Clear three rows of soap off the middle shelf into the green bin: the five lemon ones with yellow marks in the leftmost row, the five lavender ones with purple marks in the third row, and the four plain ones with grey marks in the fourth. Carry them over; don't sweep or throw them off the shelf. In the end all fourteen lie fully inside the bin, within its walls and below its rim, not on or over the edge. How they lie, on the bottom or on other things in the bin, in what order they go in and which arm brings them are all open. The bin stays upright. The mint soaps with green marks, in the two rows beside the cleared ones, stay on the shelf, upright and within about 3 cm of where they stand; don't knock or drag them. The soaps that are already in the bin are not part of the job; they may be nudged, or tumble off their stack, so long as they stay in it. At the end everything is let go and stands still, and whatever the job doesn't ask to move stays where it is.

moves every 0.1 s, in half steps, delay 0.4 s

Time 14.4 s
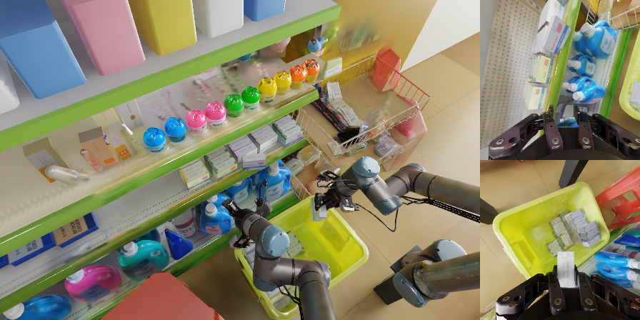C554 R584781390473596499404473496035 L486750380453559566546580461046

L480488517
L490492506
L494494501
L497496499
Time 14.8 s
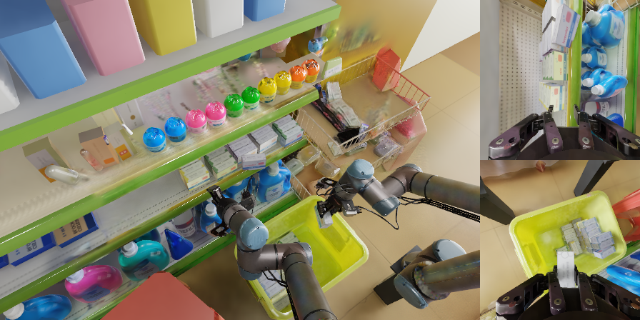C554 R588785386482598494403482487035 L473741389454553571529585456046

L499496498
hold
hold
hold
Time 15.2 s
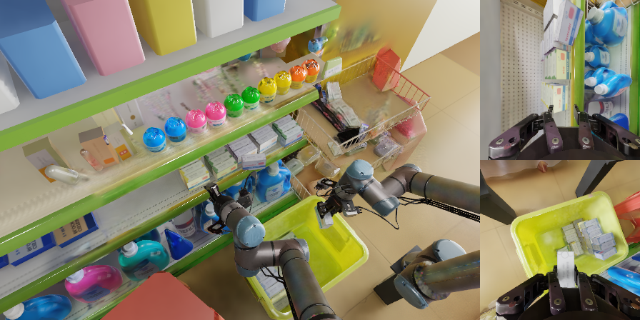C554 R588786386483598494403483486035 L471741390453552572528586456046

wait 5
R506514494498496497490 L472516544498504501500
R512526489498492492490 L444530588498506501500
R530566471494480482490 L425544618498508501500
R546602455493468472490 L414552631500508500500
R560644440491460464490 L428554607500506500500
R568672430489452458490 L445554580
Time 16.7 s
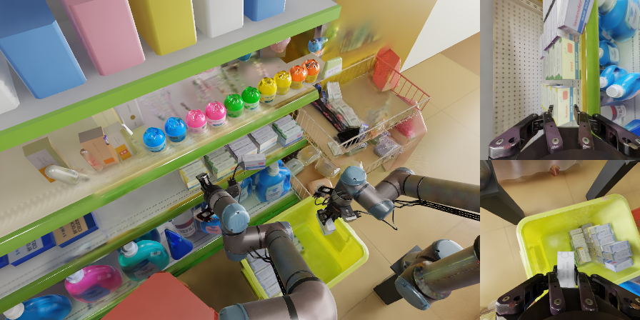C554 R592796381494599490403492475035 L462746405456552573526586455046

R540728461494474478490 L529506446
R530732471495482484490 L537510432
R519734482497488490490 L534508439
R514736488499494494490 L527506452
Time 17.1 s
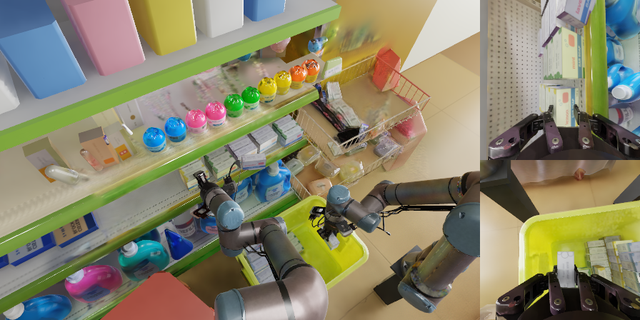C554 R600821374513598486410506458035 L459749408456551574526586456047

R509732492 L512494477
R508726493 L498480501
R506670494 L489474520
R506616494 L481474534
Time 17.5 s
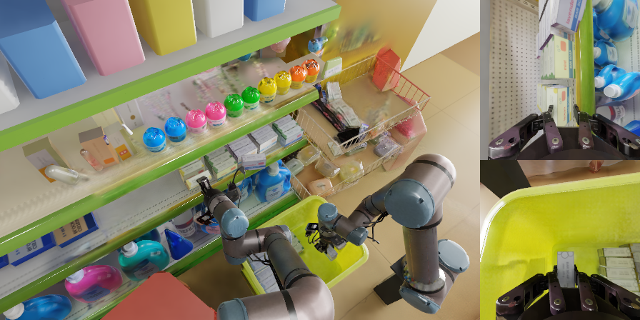C554 R603849371522597486414512450035 L463750402456551574526586456047

R504566495 L480484533
R502534496 L482498529
R501516497500498500514 L490514515
R501506497500498500511 L498526501
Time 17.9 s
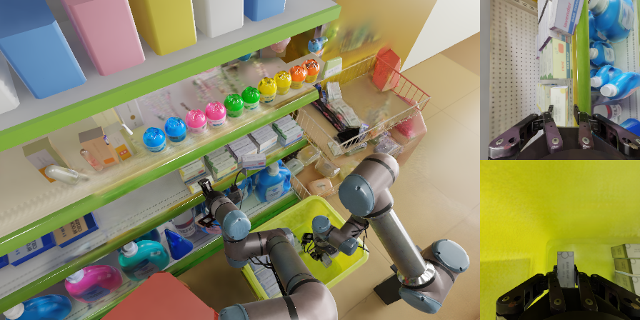C554 R604874370523596486415513449035 L464748400457552574526586455047

R502486499500498500511 L503528494500502500460
R502466499500500500511 L506528490500502500460
R502418499500500500511 L504522491500502500460
R500372500 L503514494
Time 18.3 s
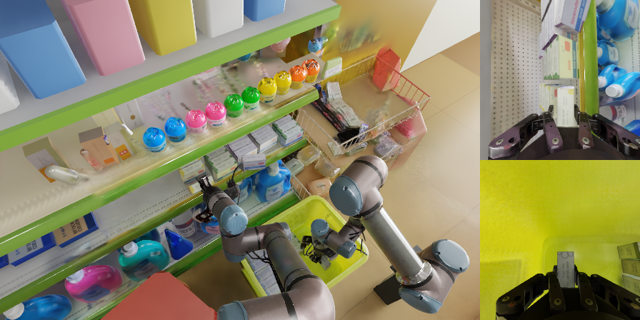C554 R604880370523596486415513449035 L462747404457552574526586455047

R498326501 L505494493500500500465
R498292501501502502500 L507476489500500500465
R493270508503508505500 L528452456500500500466
R487258514506514510500 L546430425
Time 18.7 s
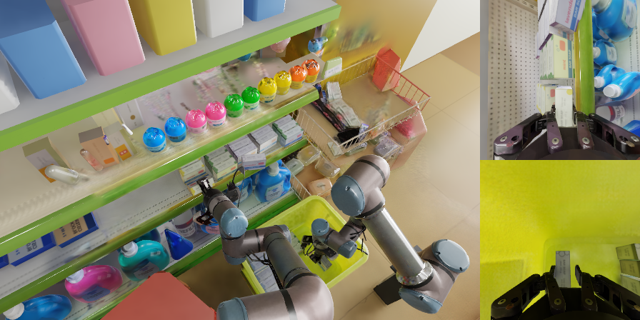C554 R604877370523596486415513449046 L463750403457552574526586455035

R476256526513526518500 L580442387498504501490
R465256536517534525500 L607462357497508502490
R450262550524548533500 L640508370490526506490
R439266563530556540500 L664550391484542509490
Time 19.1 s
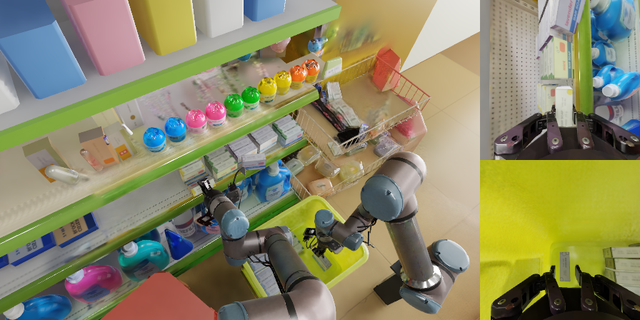C554 R603854371522597486415512450046 L464748400457552574526586455035

R429282573533566545500 L678588429478560513490
R421294583536572551500 L689614460474574515490
R415312589538576554500 L693628483471582517490
R413326592541578555500 L696636495471588517490
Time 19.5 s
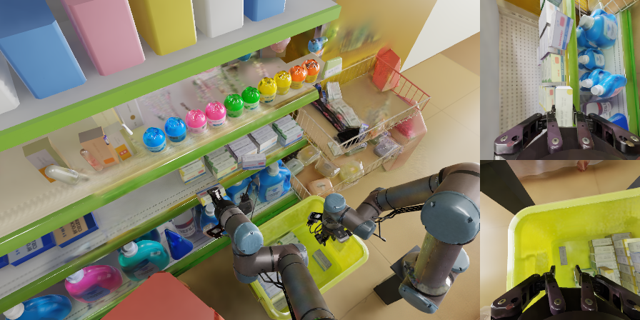C554 R599825375511599491408507462046 L476743386460553575523585453035

R412338595542578557500 L699642500468590516490
R412346595542578557500 L698644503468590516490
R412350595543578558500 L698644503468590516490
R412352595541578559500 L698646503469590518490
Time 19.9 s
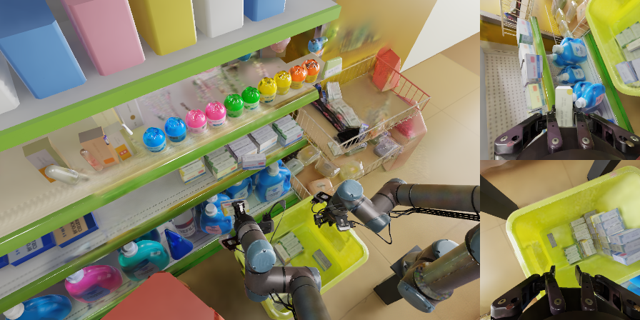C554 R589801385491599506401491490046 L498755380478559578503580440034

R412352595541578559500 L691640503469588518490
R414354594541578559500 L682634503471584517490
R414356594541578559500 L648608504476568514490
R414356594541578559500 L617586502480554509490
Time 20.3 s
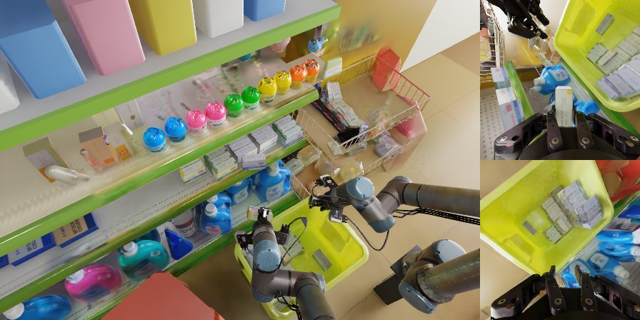C554 R578782397474592529407468518046 L522772380502569573473571434034

R410356601541578559500 L577556502487534505490
R405356608541578559500 L547534501493522504490
R401370620537570552500 L524518502497512502490
R397386629533562545500 L513508502
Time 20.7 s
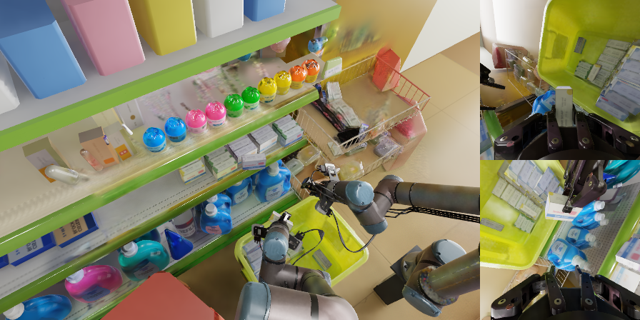C554 R567765409467577554427443538046 L544788381520578560447560440034

R413418613524544533500 L505504501
R431446596515530521500 L504502502
R454468564508516514500
R474482538504508507500
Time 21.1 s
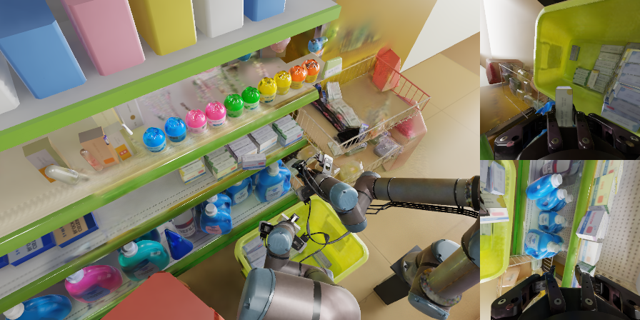C554 R556749422472559576457422545046 L551793380525580554439556444034

R487490521
R497492511
R501494506
R502496503
